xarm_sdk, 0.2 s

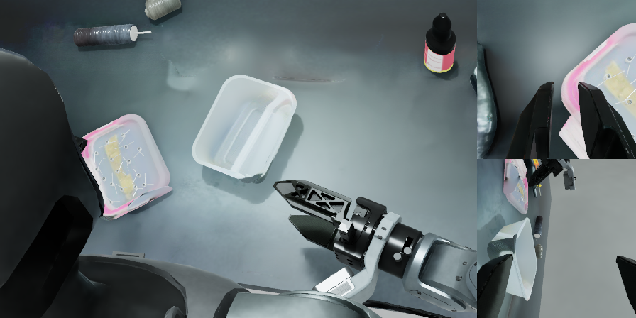R 159 -83 117, 35 94 -5, 11 1 99, 81. L 256 244 24, 60 -13 -79, -22 -98 -1, 19. Camera -17 -195 715, 34 27 -90, 14 -96 -23
right.set_servo_cartesian([159.2, -83.5, 117.1, 93.0, -5.5, 159.4])
right.set_gripper_position(845)
left.set_servo_cartesian([256.1, 244.3, 24.2, -179.6, -37.5, -12.7])
left.set_gripper_position(194)

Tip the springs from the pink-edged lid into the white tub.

right.set_servo_cartesian([159.1, -83.5, 117.0, 93.0, -5.6, 159.5])
right.set_gripper_position(850)
left.set_servo_cartesian([254.8, 242.5, 13.9, -180.1, -37.3, -12.6])
left.set_gripper_position(205)
